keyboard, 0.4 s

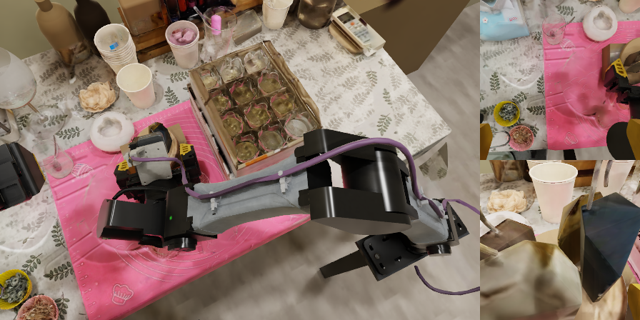R -159 611 264, -26 38 89, 96 -1 28, 91. L -305 393 126, -17 90 39, 91 -1 42, 93. Camera 685, 0 92 39, 100 0 0

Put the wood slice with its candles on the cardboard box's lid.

R> f2 k1 z2
